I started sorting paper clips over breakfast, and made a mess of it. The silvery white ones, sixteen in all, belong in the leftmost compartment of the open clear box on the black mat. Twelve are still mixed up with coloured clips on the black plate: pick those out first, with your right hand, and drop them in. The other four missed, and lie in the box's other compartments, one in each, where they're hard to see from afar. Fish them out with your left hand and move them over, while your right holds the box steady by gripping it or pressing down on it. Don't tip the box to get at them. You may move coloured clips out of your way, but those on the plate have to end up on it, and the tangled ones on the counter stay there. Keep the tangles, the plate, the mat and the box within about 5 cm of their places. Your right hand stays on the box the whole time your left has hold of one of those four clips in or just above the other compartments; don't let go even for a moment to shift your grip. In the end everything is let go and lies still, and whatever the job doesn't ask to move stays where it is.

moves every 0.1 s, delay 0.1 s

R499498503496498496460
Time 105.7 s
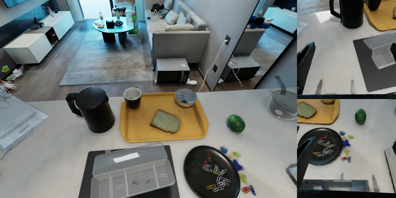C547 R589574247498531595600496504101 L427572249508526596599508490101

R497496506492495491460 L500504500
R496494514486490485460 L500504500
R494493520481487482460 L500503500
R490497526479483482464
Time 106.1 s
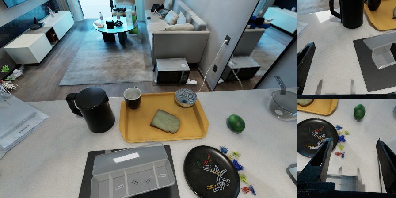C547 R588572251494547588596478518041 L427572249508526596599508490101

R492500529480484482480
R487506531480481483493
R488510533481481483500
R485516533482480483500
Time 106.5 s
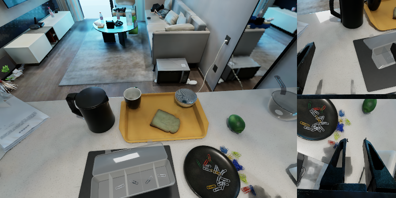C547 R585573263491570571579462548021 L427572249508526596599508490101

R484521533482479484500
R480527532482477486500
R480531531482478486500
R478537528483476487500
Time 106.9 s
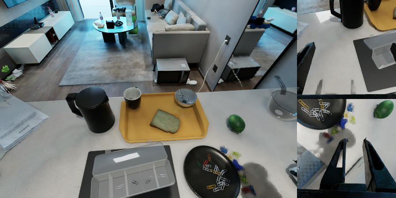C547 R578582276490586549551462577021 L427572249507526596599508490101

R477541526483475488500
R476547521483476488500
R475551519483475489500
R475556513483474490500
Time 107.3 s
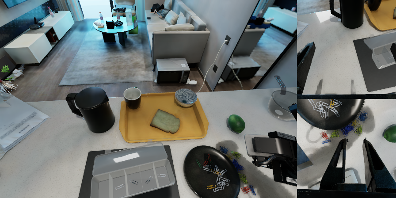C547 R570598285492596526514475596021 L427572249507526596599508490101

R475559509483475491500
R479553503485478492500
R482546500488481494500
R487533498491487496500
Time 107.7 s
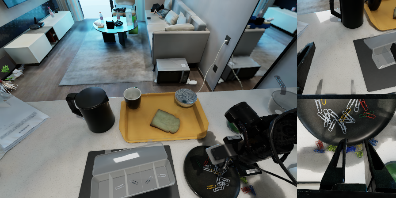C547 R562619288499600505480495598021 L427572249507526596599508490101

R491522498494492498500
R495511498497495499500
R497504499
hold
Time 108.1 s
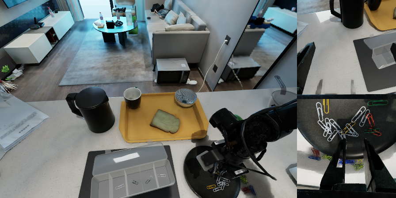C547 R560624287500600500474500596021 L427572249507526596599508490101

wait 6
R498505494500501500500
R495509488499502501500
R491516477497504501500
R488522471497505501500
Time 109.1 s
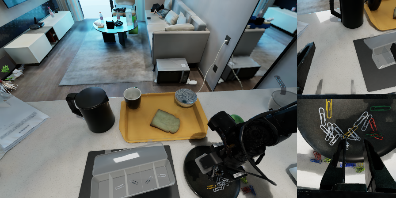C547 R558627284500600500476500597021 L427572249507526596599508490101

R489522471496503500500
R491519474496502500500
R493513483
R496509488499502500500
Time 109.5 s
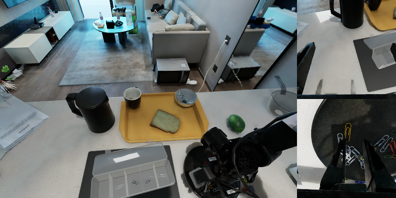C547 R554634275499600496479504598021 L427572249507526596599508490101

R498504494
R499502497
hold
hold
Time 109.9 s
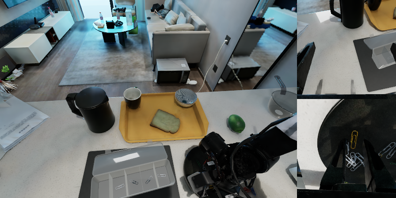C547 R553635273499600496481504598021 L427572249507526596599508490101

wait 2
R502506499499503500500
R504511499500505500500
R504513498500503500500
R503512498
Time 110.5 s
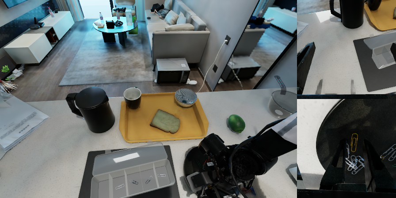C547 R554638273499600496484503599021 L427572249507526596599508490101

R501509499
R501508500
R501505500499501500480
R501504500499501500480
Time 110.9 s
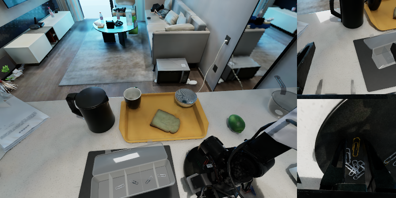C547 R553640273498600497485503599009 L427572249507526596599508490101

R502504499499500499492
R502504498499500499494
R502504498499500499494
R502504498499500500494
R502499498
R502494499
R502481499
R501469501
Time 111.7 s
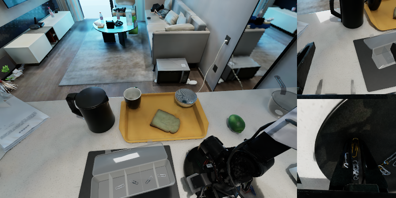C547 R554639271500600494484506599008 L427572249507526596599508490101

R499475505
R497488505
R499497501
R499498501
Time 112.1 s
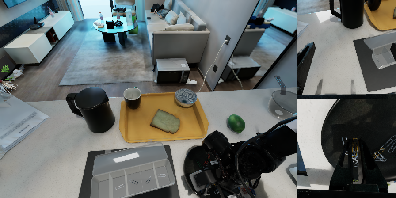C547 R554632273498600496485504599008 L427572249507526596599508490101

R500498501
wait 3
R495504505501498500494
R489509510501495501494
R490513509501496501494
R494515505
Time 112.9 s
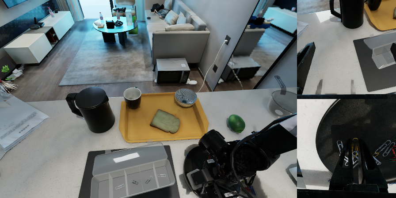C547 R552635275498600497482503598008 L427572249507526596599508490101

R498514502
R499512501
R500508501
R500505500
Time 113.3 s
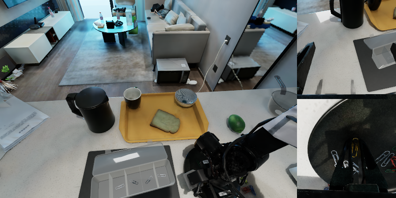C547 R551639276498600497481503598008 L427572249507526596599508490101

R500503500500499500514
R500502501500499500509
R501501501500500500505
hold
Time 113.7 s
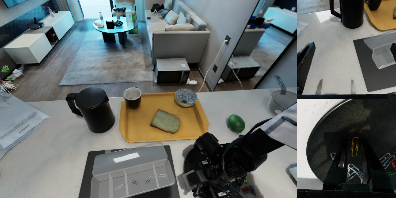C547 R551640276498600497481503598017 L427572249507526596599508490101

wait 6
R500496500
R500492500
R504486498500498500500
R508481497500497500500
R516488495500495499500
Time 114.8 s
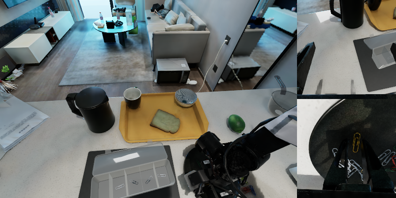C547 R552636275498600496478503598017 L427572249507526596599508490101

R522497492500492498500
R519501492499494498500
R513501494499497499500
R506500498
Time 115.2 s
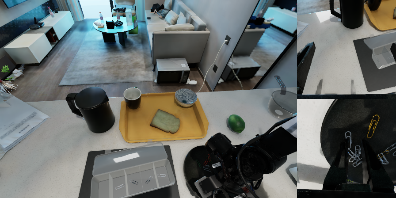C547 R559636272501600494469505595017 L427572249507526596599508490101

R503499500
R501498501
R500498501
hold
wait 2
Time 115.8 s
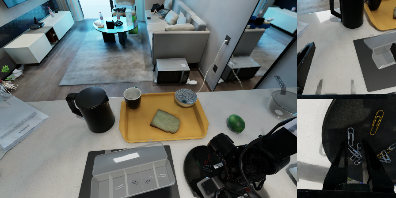C547 R560636272501600495469505595017 L427572249507526596599508490101

hold
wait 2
R502504497499493500500
R504508495498486500500
R504511495498491500500
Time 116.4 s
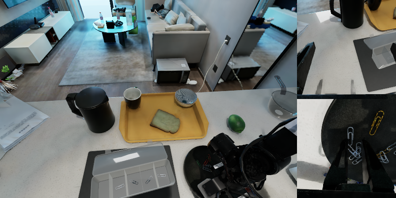C547 R560636272501600495459505591017 L427572249507526596599508490101

R503513497
R501511498
R501509498
R501506498499500499484
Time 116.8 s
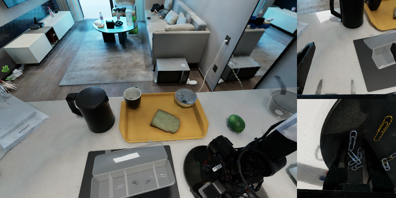C547 R560639272501600494458505591017 L427572249507526596599508490101

R501503498499500499484
R501502498499500500494
R501502498499500500494
R501502499500500500494
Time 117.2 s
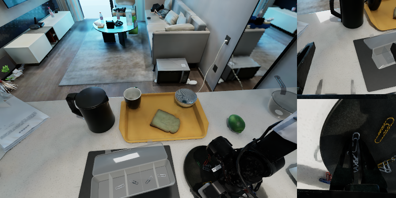C547 R560640271501600494458506591007 L427572249507526596599508490101

R501497499
R501492499
R500480499
R499469501
R498477503
R498490504
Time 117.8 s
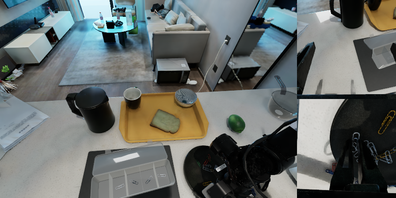C547 R561632271501600494458506590007 L427572249507526596599508490101

hold
hold
hold
R489494501500502501494
R479488504500504503494
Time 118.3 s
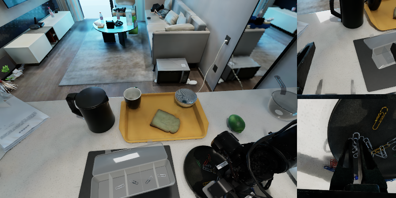C547 R560631271501600493460507591007 L427572249507526596599508490101

R463480509502506506494
R453473512502509508494
R445472511503509509494
R443475510503509509494
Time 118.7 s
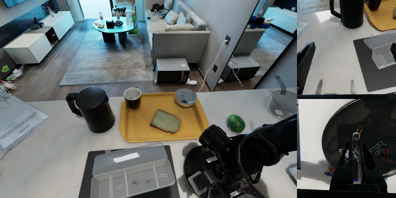C547 R544623275492600495472502596007 L427572249507526596599508490101

R439482504502509509494
R435487501502509508494
R434495495502508508494
R434499494502508508494
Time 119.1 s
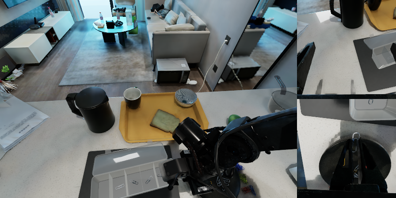C547 R520617276480598500488497599007 L427572249507526596599508490101

R434501494502508508494
R433501494502508508494
R433501493502509508494
R433501493502509508494
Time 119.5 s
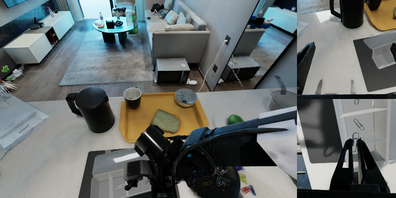C547 R495617274471595506504495600007 L427572249507526596599508490101

R433500493502509508494
R434501493502509508494
R443501493501507507494
R452502494501506505494
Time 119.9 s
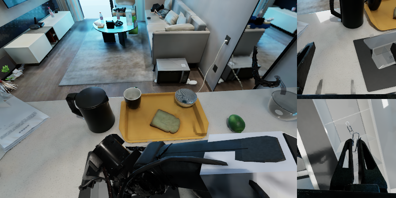C547 R470617272462592513518494598007 L427572249507526596599508490101

R466501497501505504494
R476500497501503503494
R489500498
R495500499
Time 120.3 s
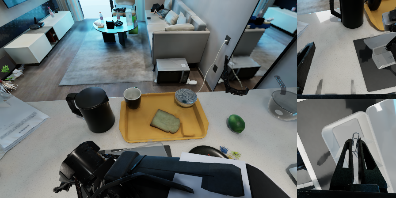C547 R460617272459590516523493597007 L427572249507526596599508490101

hold
hold
hold
R499506499
R499511499
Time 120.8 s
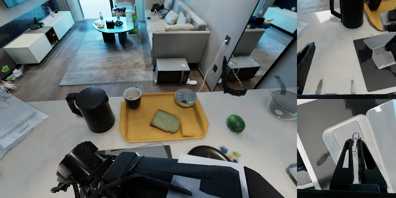C547 R460617272459590516523493597007 L427572249507526596599508490101

R499520499
R499527499
R500527499
R501524500
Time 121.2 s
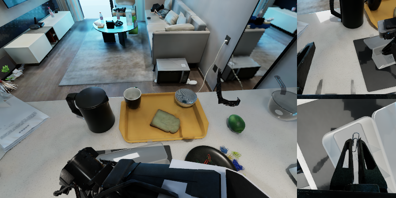C547 R459625271459590516524493597007 L427572249507526596599508490101

R501516501
R500510501
R500505501500500500514
R500502501500500500510
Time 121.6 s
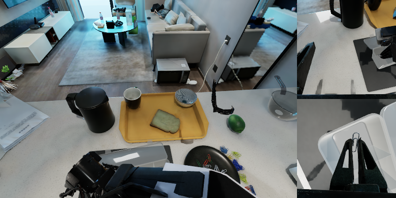C547 R459630271460590516524493597009 L427572249507526596599508490101

R500501501500500501506
hold
hold
hold
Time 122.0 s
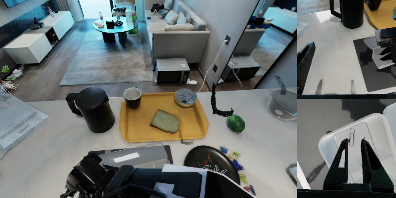C547 R459630270460590516524493597016 L427572249507526596599508490101

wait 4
R501490500500496498500
R502479500500493497500
R514467504501489496500
R527460506502485495500
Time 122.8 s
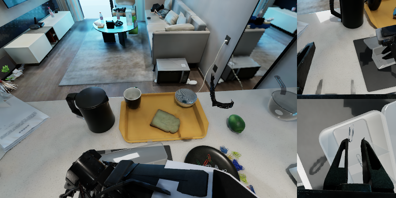C547 R462625270462592512512492599016 L427572249507526596599508490101

R547472511502484494500
R561488514502485493500
R570500513501486491500
R569501512500485492500
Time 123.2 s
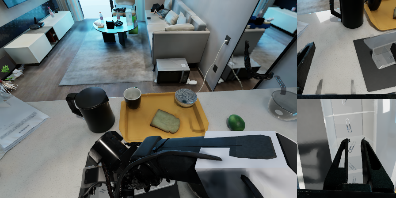C547 R483618274469595506487489598016 L427572249507526596599508490101

R568499512501485492500
R568497514502486493500
R567497513501486493500
R567498512501486492500
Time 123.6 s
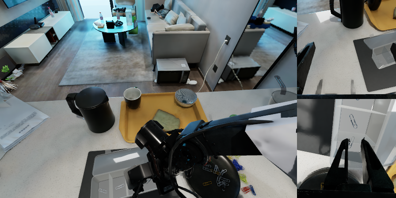C547 R509618279478598502462490592016 L427572249507526596599508490101

R567502512501486492500
R567505511501485492500
R564512511501486493500
R560518510501486493500
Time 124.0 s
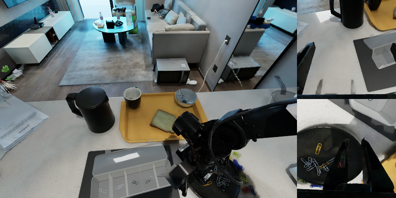C547 R535621283488599499439493579016 L427572249507526596599508490101

R557525509501486492500
R555528508501486492500
R547526506501489493500
R541524503500491493500
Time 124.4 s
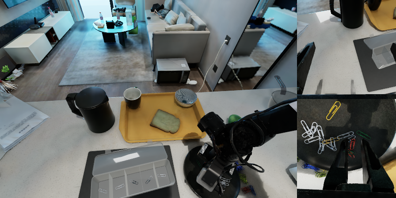C547 R555630287497600501423497564016 L427572249507526596599508490101

R528517502500493495500
R519511502500497497500
R509506501
R503503500
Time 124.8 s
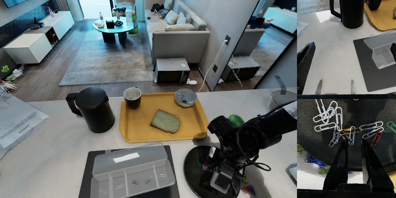C547 R563634288501600501419501558016 L427572249507526596599508490101

hold
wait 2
R503506502
R506511505501499499500
R506513504
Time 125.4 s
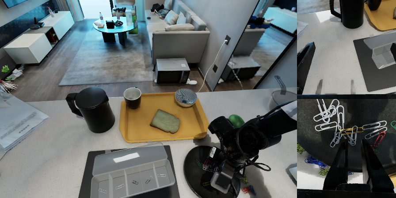C547 R564637289502600501418501557016 L427572249507526596599508490101

R503512502
R501510499
R501508499
R501504499499500500484
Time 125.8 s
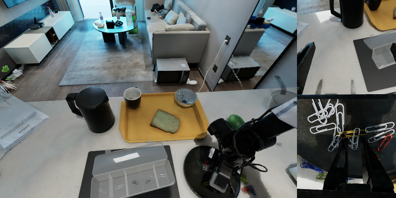C547 R564640289502600502418501557016 L427572249507526596599508490101

R501502500499500500484
R500503500500500500494
R501503499499500500494
R501503499499500500494
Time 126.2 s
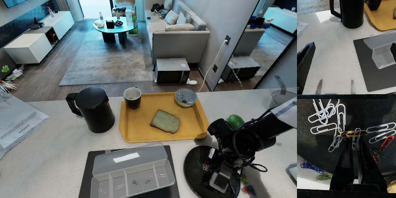C547 R565640289502600502418501557007 L427572249507526596599508490101

R501498499
R501493499
R500480500
R500469501
R498474505
R498487505
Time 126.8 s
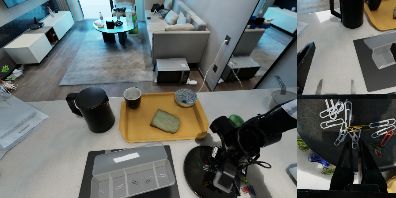C547 R566633289503600501418502557007 L427572249507526596599508490101

R498496501
R498498499
R498498500
R498497500
R499498500
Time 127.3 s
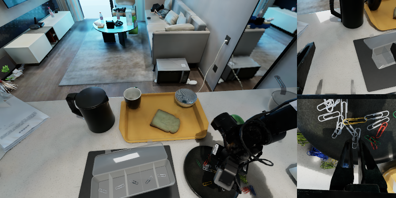C547 R565632289503600501418502557007 L427572249507526596599508490101

hold
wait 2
R489494499500504502494
R478489497500508503494
R459480495500512506494
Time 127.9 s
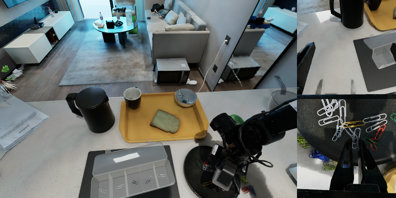C547 R562631288501600500422501563007 L427572249507526596599508490101

R446473494499517509494
R440472493499517510494
R440474493500517509494
R437480490499517509494
